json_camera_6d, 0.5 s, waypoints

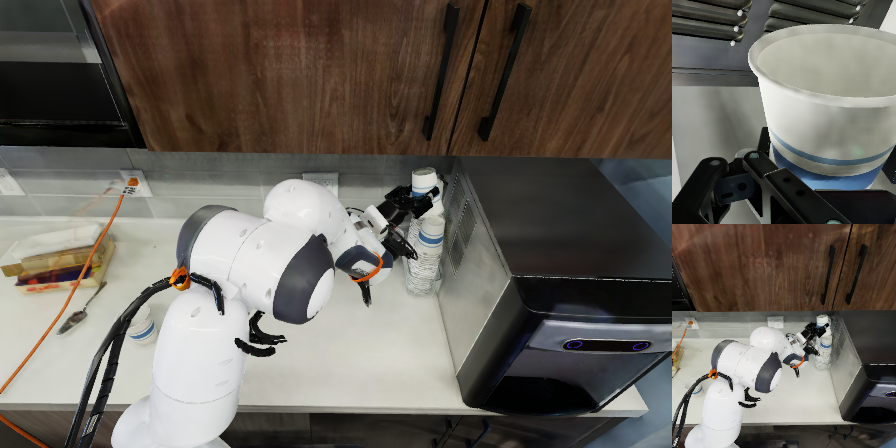R 247 -101 980, 80 -58 16, -42 -34 84, 74. Camera 1004, 2 -73 -68
{"arm": {"position": [0.247, -0.101, 0.980], "rotation": [0.434, 0.741, 0.512, -0.417, -0.339, 0.843], "gripper": 0.074}}

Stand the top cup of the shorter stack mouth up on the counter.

{"arm": {"position": [0.165, -0.098, 0.995], "rotation": [0.583, 0.755, 0.301, -0.340, -0.110, 0.934], "gripper": 0.073}}
